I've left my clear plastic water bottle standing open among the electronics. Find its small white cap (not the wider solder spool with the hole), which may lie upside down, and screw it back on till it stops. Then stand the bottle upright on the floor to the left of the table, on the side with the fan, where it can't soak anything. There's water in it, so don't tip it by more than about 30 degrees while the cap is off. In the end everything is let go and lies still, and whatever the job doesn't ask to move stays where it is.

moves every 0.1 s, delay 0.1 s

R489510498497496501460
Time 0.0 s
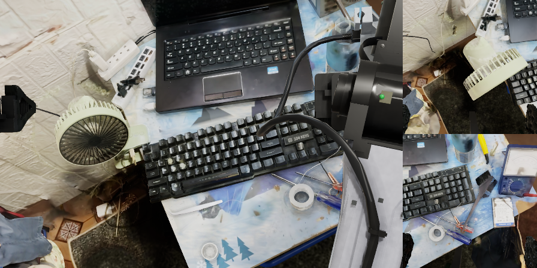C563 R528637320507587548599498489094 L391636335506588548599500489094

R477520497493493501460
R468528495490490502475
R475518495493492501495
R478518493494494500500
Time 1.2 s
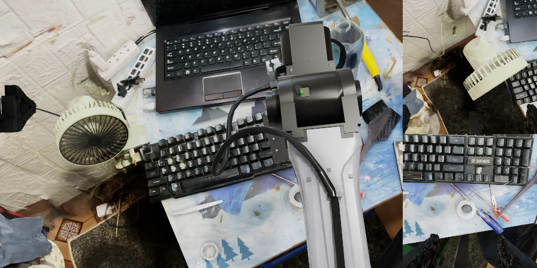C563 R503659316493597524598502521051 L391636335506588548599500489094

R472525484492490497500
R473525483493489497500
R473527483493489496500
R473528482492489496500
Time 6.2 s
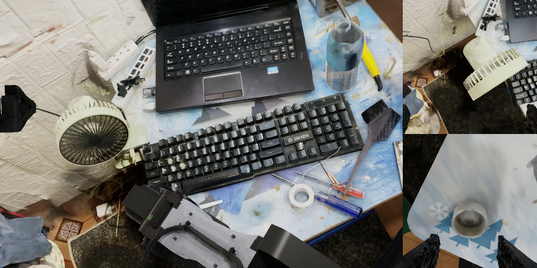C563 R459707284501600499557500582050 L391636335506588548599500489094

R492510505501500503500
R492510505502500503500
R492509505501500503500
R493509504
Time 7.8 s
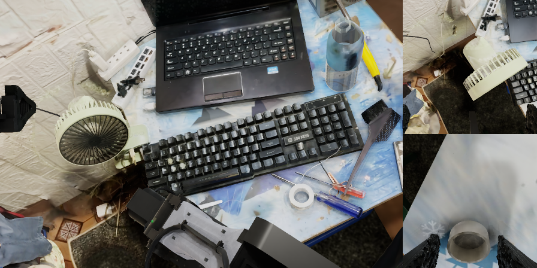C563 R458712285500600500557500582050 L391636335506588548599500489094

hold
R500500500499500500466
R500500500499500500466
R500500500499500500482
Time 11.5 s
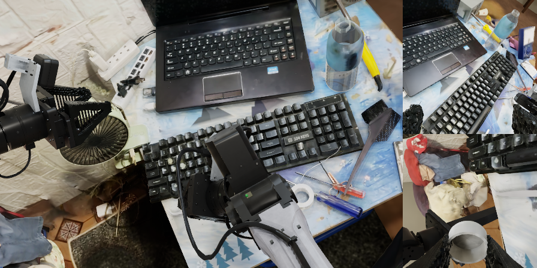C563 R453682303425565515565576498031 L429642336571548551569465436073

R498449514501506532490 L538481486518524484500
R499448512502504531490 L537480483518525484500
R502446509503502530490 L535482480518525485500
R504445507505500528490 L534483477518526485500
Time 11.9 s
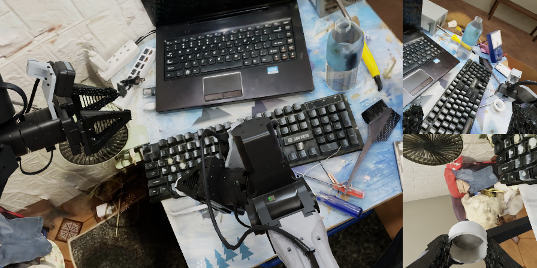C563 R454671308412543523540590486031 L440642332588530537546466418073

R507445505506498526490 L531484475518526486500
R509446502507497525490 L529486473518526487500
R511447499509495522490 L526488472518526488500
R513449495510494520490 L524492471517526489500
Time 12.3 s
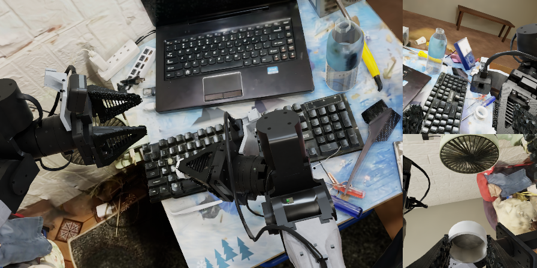C563 R457661311407525526521596484031 L448640326596516521525473407073

R508458493511494514490 L516493478513519492500
R509463490511493511490 L513493478513517493500
R509466489511493509490 L511494478512516494500
R511468491511494508490 L511498477511517495500
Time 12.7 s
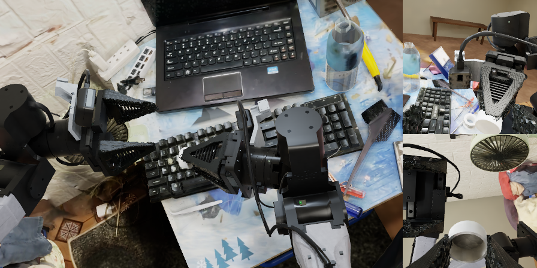C563 R461652312404512525509599486031 L453639320600507505506484401073

R508473490511495506490 L508500483507513496500
R506477489511495505490 L506501484506511497500
R506479489510495504490 L505502485506510497500
R507481490510496503490 L505502485505510497500
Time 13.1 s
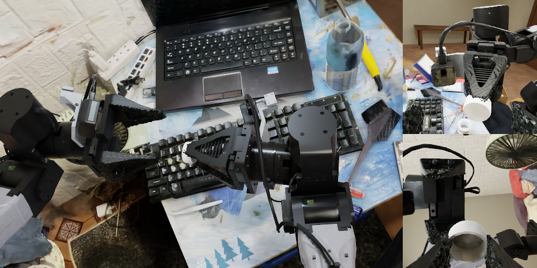C563 R463647311403506524503599489031 L455639316600503494494492400073

R507481490510496502490 L505503486504509498500
R507482490510496502490 L505503486504509498500
R507482490510497501490 L505503486504509498500
R506483490511497501490 L504504488503508499500
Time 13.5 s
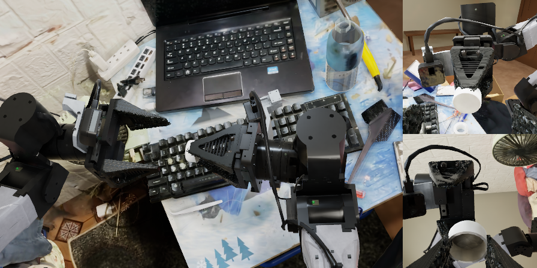C563 R465644311402503522501599490031 L456639312599501487487498401073

R504486491510497501490 L503504492501506499500
R502488492510498500490 L501503494500504500500
R501491492508498500490 L501503496
R502493493507499500490 L501504496
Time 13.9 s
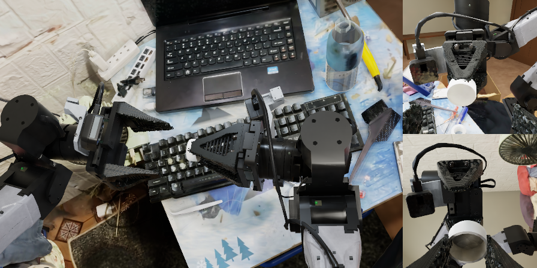C563 R466642310402501521500600493031 L457639311598500483483501402073

R502493493507499500490 L501503496
R502494495507499500490 L501504497
R501496497505499500490 L501504498
R500499499 L500503499
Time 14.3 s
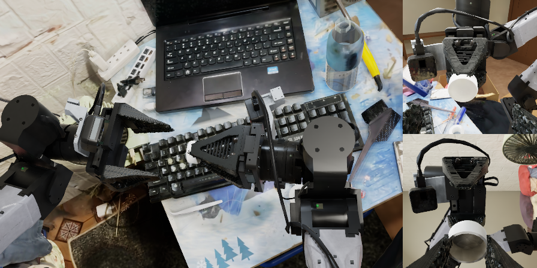C563 R466641309402500520500600497031 L457639310598500481481501402073

L500503500
L500502500
hold
hold
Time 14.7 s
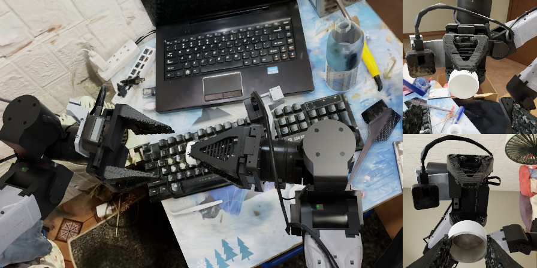C563 R466640308402500519500600500031 L457640310598501481481499402073

hold
hold
hold
L507501502
L514501503
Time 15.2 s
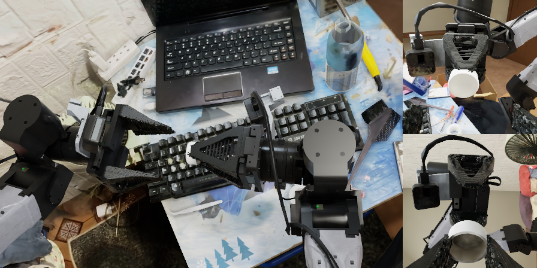C563 R466640308402500519500600500031 L457640310598501480480499402073

L518501502
L517497504502497499500
L511493506504496498500
L509491507505495498500
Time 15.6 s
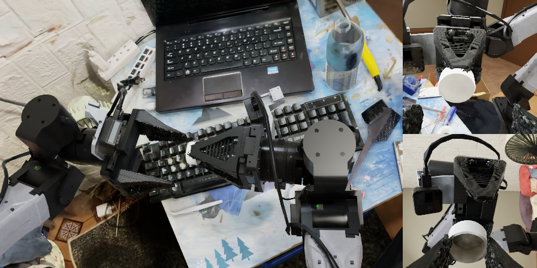C563 R466640308402500519500600500031 L462643307597501476476496403073

L509491508504495498500
L509491507504496498500
L509491507504496498500
L509490507504496498500
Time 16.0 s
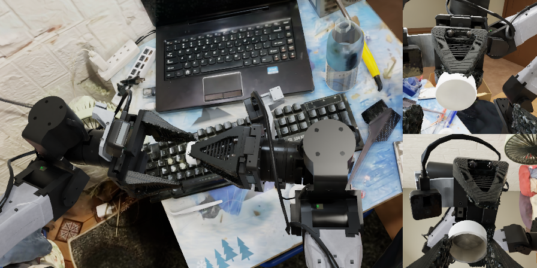C563 R466640308402500519500600499031 L465643307597502477477495403073

L507488507505496498500
L507488507505496497500
L508487508505496497500
L507487507505496497500
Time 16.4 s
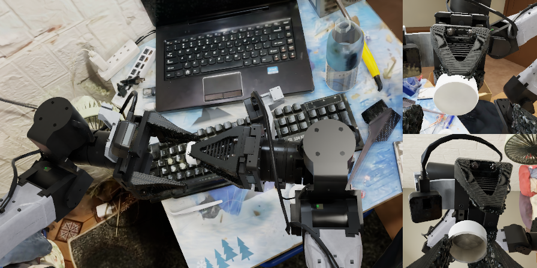C563 R466640308402500519500600499031 L466644307597502477477495403073

L505486507505496497500
L502485508505496497500
L502485508505497497500
L502485507505497497500
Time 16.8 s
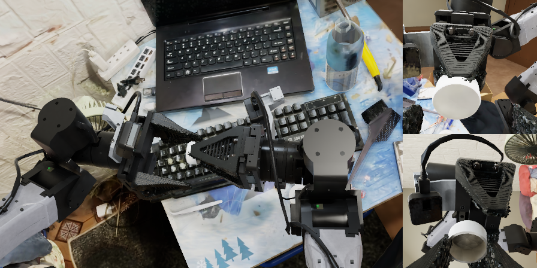C563 R466640308402500519500600499031 L467644307597502478478495403073

L502485507505497497500
L501486506505497497500
L501489505503498498500
L500493503
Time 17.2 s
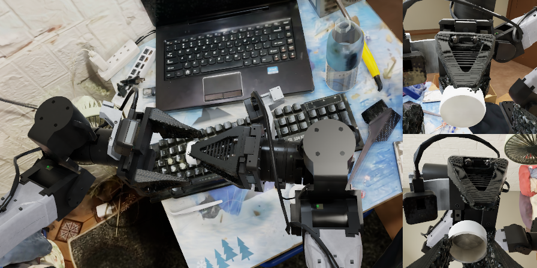C563 R466640308402500519500600499031 L468642308598501480480498402073

L500497501
hold
hold
hold
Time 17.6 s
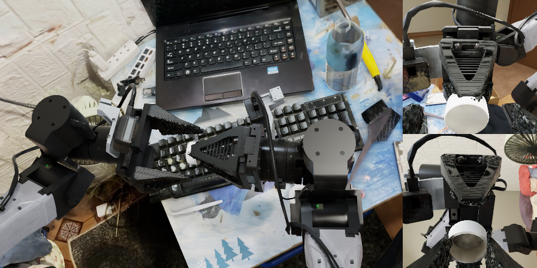C563 R466640308402500519500600499031 L468641309598501481481500402073

L499501500500500500460
L499500500500500500460
L499500499500500500462
L500501500500500500483
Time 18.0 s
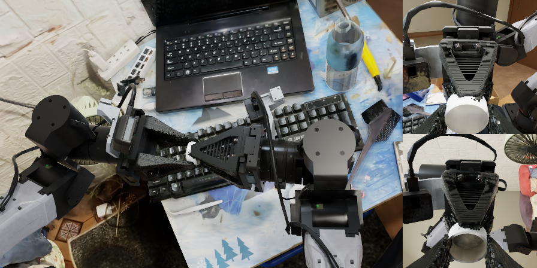C563 R466640308402500519500600499031 L468641309598501481481500402032

L500501499500500500486
L500501499500500500486
L499500499500500500486
L500501499
L500501499
L500500499
L499501500
R500499500500500500540
R500499500500500500540
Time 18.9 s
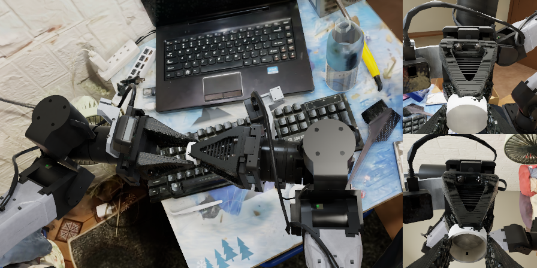C563 R466640308402500519500600499037 L468641309598501481481499402031

R500499500500500500540
R500499499500500500525
R500499500500500500518
R500499500501500500506
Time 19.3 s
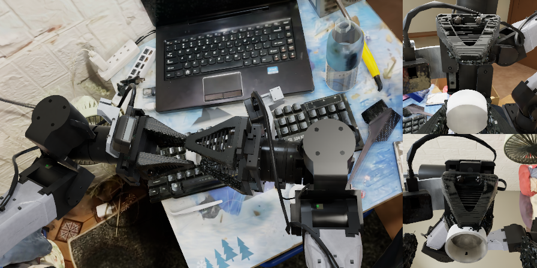C563 R466641308402500519500600498091 L468640309598501481481500402031

hold
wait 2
R509499498501502499500 L491501500
R518499497501504499500 L482501502
R522503507506510498500 L485500502492499502490
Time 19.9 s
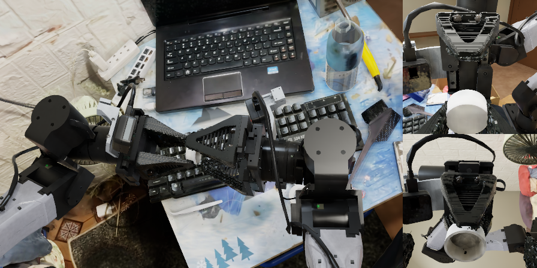C563 R468641309403500522500600497093 L466641310598501482482500402031

R519505515512512497500 L492499500485499504490
R516511522515514495500 L500500497477499507490
R518514528516517493500 L502501499473498508490
R521514533518520491500 L503499501471496509490
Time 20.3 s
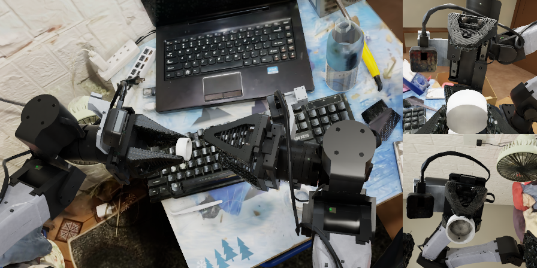C563 R473643312405501531502600505093 L464641311599502484484488402031

R523516535518521489500 L504496503472494509490
R525518535517521488500 L504495503472493509490
R527519535517521486500 L503496503471493509490
R528519534517521485500 L503497502471492510490
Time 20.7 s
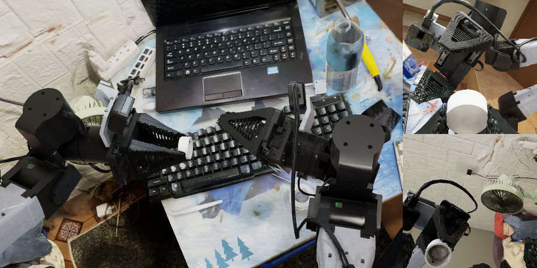C563 R479647322413503548514597519093 L465640311599506488491463408031

R529519533516521483500 L502498502471492510490
R530519531516520482500 L502497500472492510490
R531518531516520480500 L501497500472491510490
R532518530515519479500 L500498499473491510490
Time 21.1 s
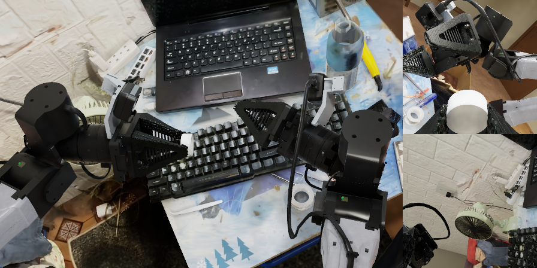C563 R487652330424507564531591527093 L465640312599513493503440420031

R532518529515518478500 L499498498473491510490
R534516528514518477500 L498498497474490510490
R534514527514517475500 L497498496475490510490
R535512526514517474500 L496497496476490510490
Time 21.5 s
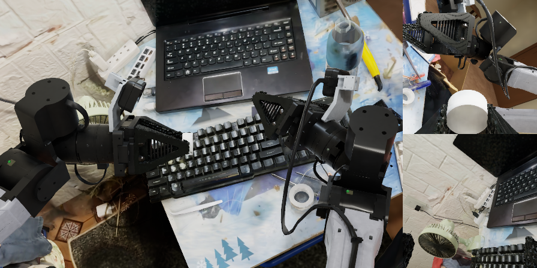C563 R495659338437514576552581528093 L465640312598522498516423438031

R535510526513516473500 L496497496476490510490
R536509526513515472500 L495497495477489510490
R537506526513514471500 L495498494477489510490
R538503527512514470500 L493498493478489510490
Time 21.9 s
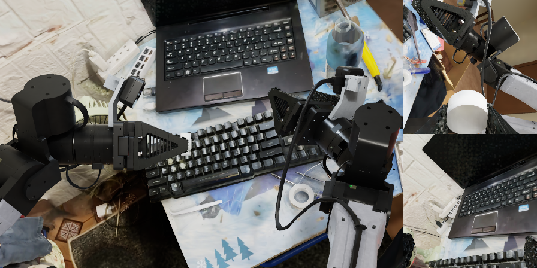C563 R505668344454523586574563523093 L464640312594533503531413462031

R538498527513513469500 L493497493478489510490
R538495528513512468500 L492497492479489511490
R539494527512512468500 L491498491479489511490
R531489522511509475500 L493499492485492508490
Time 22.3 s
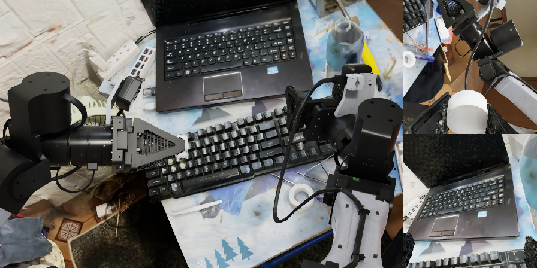C563 R512674348467530590588545517093 L463640311591541506542411480031

R529486520510508477500 L493501493486492508490
R528485520510507478500 L493501493487493508490
R528486520509507478500 L494497493488493507490
R523485517509506483500 L496497495491495505490
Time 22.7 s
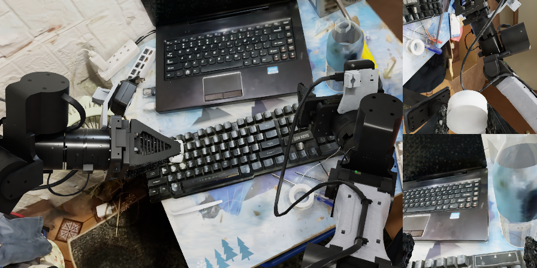C563 R518677351478534591595527513093 L461640310587549508549413496031

R521483516509505484500 L496500495492496505490
R520482516509504485500 L496500495492496504490
R519482516508504486500 L497497495493497504490
R519482516508504487500 L498496495494497504490
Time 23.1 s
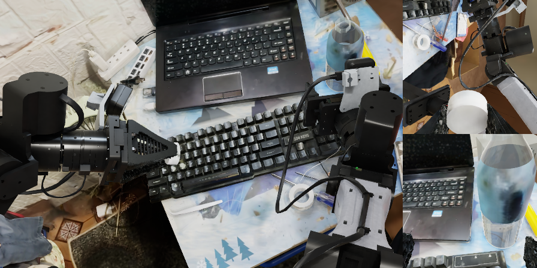C563 R522679353485536592598516510093 L459641310584553509553415505031

R519482515508504487500 L498496495494497504490
R518483515508504487500 L498498496494497504490
R517482514508503488500 L498499496494498503490
R514480514508503490500 L499499497496499503490
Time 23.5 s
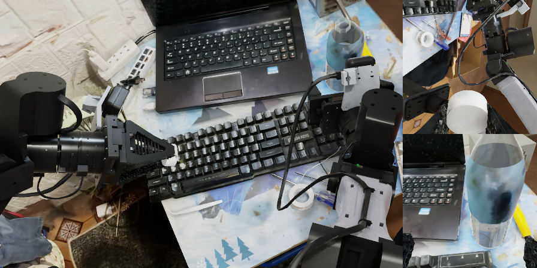C563 R525680354489538592599509508093 L459640309582556509555417510031

R512478513508502492500 L500498497497500502490
R511477513509502494500 L500498498
R510478512508502495500 L501497498
R509478512508502495500 L501498498
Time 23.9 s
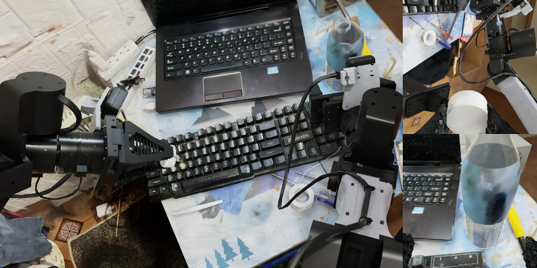C563 R526680354492538592600505507093 L458640309582557509556418513031

R508481510507501496500
R505488506505501497500
R503495502
hold
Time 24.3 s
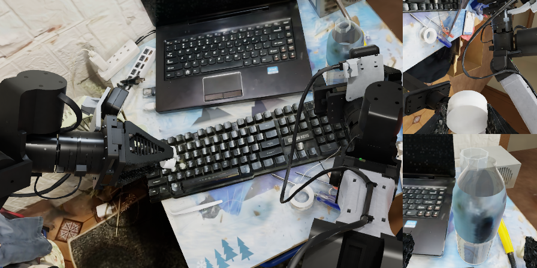C563 R528675357494532595600500506093 L458640308581558508557419513031

hold
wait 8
R501510512501501501500
R504518524503503500500
R505522530505504500500
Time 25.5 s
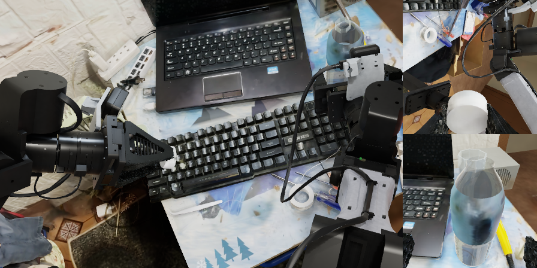C563 R530678359496532595600500505093 L458640308581558508557419514031

R503518531508505500500
R498508531512504500500
R496502530514504500500
R497499523512503500500
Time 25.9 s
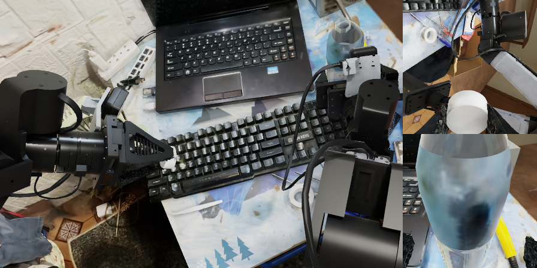C563 R531690367500531595600499501093 L458640308581558508557419514031

R498497517511503501500
R498496514510503501500
R497499512508502502500
R495502510507502502500
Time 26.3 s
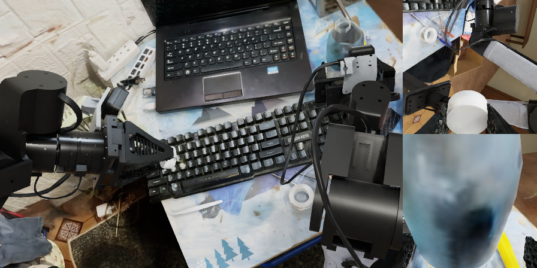C563 R532692371503525597600498498093 L458640308581558508557419514031

R495499507505501502500
R494498506505501502500
R494499506505501502500
R494503507504501502500
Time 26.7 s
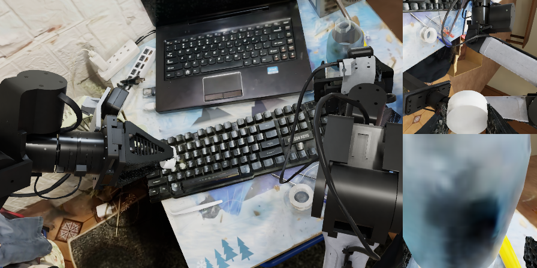C563 R532693372505522597600498496093 L458640308581558508557419514031

R494507507503501502500
R495503505503500502500
R494499504503500502500
R494497503503500502500
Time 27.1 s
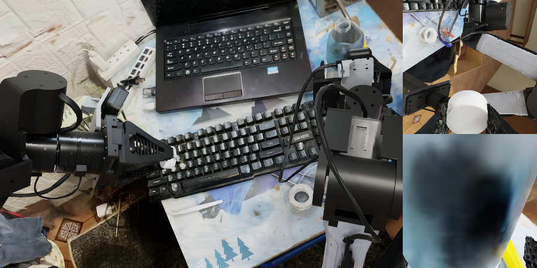C563 R532695374506521598600498495093 L458640308581558508557419514031

R494498503502500502500
R494499502
R494500502
R495501501
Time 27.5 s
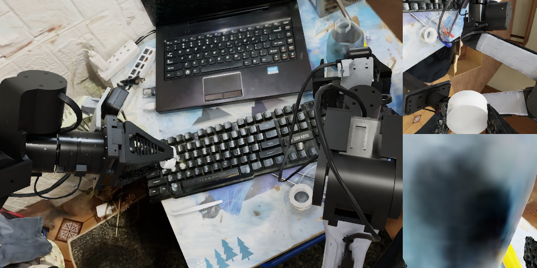C563 R532694374506519598600498495093 L458640308581558508557419514031

R497501501
hold
hold
hold
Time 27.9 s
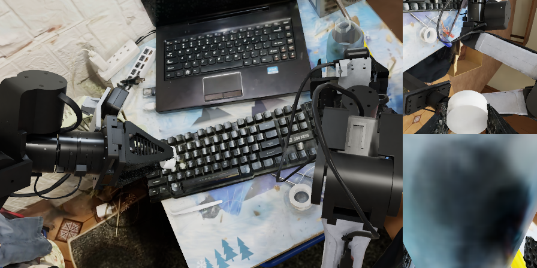C563 R531695374505519598600499495093 L458640308581558508557419514031

hold
hold
R500500500500499500460
R499500500500499500460
R500500500500499500475
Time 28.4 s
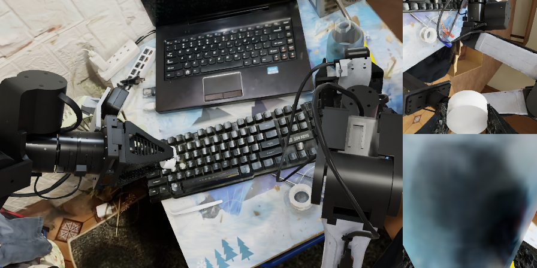C563 R531695374506518598600500494070 L458640308581558508557419513031

R500500500500500500487
R500500500500500500487
R500500500500500500487
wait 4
R500491500
R500482500
R500468500
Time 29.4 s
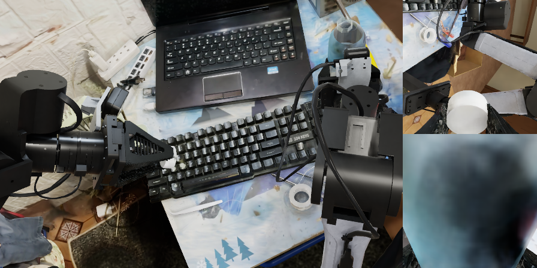C563 R531695375506519598600500494064 L458640308581558508557419513031

R500453499
R500450500
R490448492503494496490 L501501500495497502490
R480451484503488494490 L502501499490494505490
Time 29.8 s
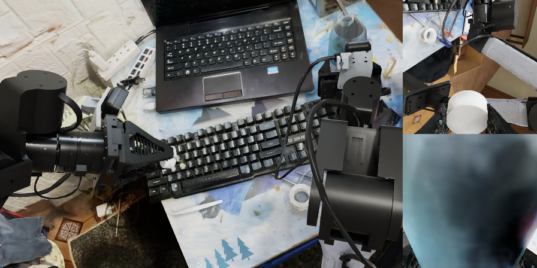C563 R531690373505525597600501494064 L459639308581558508557419513031

R476457481502486493490 L502501499489493506490
R469465473501483492490 L500506497485490508490
R465476467499481491490 L497511495482489510490
R465484467498482492490 L496513495482489510490
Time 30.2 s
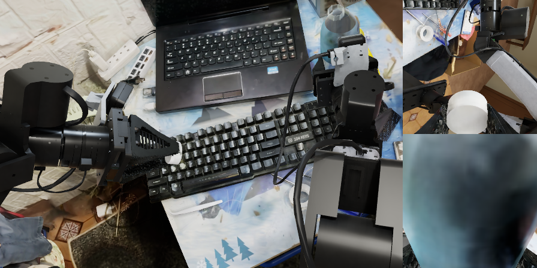C563 R526682369497527596600498504064 L461637308580560507558421519031

R463486465498480493490 L495513495482488511490
R462486464499480493490 L494513494482487512490
R462486462500480494490 L494511494483487512490
R461486461501479494490 L493511495484487512490
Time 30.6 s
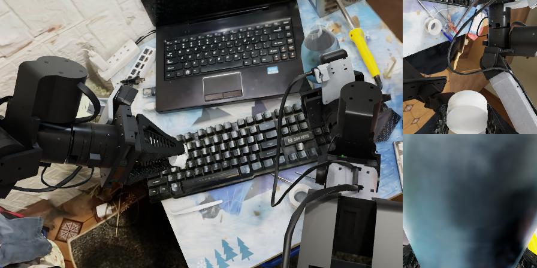C563 R516682358482536592598494521064 L463638308574567505562429534031

R460487460502478495490 L492512495484486512490
R461489459502478495490 L492513495484486512490
R460489457502477496490 L492513494484486513490
R459489457503476497490 L492514494484485514490
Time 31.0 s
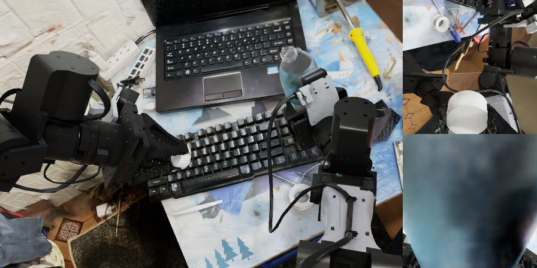C563 R506681347469539587593492537064 L464638307569572504563437545031

R460490457503477497490 L491514493485485514490
R460492456504476498490 L490515493486485515490
R460493454504476498490 L490515493486485515490
R462494455504476499490 L490514494487485515490
